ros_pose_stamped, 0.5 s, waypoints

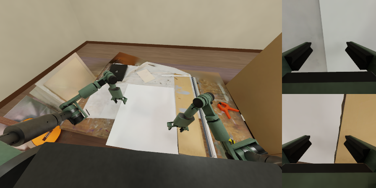R 391 -204 43, -7 15 -99, -7 -99 -14, 75. L 610 264 39, -2 -9 -100, -13 -99 10, 75. Base. Head 5 50. Camera 104 4 778, 65 8 -76, 9 -100 -3
right_pose: {position: {x: 0.3905, y: -0.2038, z: 0.0426}, orientation: {x: -0.996, y: 0.030, z: 0.039, w: 0.073}}
right_gripper: {position: 0.0754}
left_pose: {position: {x: 0.6098, y: 0.2642, z: 0.0389}, orientation: {x: 0.997, y: -0.064, z: -0.006, w: 0.048}}
left_gripper: {position: 0.0754}
base: {forward: 0.0000, left: 0.0000, turn_left: 0.000}
head: {pan: 0.087, tilt: 0.873}

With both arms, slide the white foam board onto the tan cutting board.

right_pose: {position: {x: 0.2583, y: -0.1990, z: 0.0410}, orientation: {x: -0.990, y: 0.029, z: 0.072, w: 0.114}}
left_pose: {position: {x: 0.6126, y: 0.2646, z: 0.0398}, orientation: {x: 0.997, y: -0.064, z: -0.005, w: 0.048}}
base: {forward: 0.0000, left: 0.0000, turn_left: -0.001}
head: {pan: 0.085, tilt: 0.871}
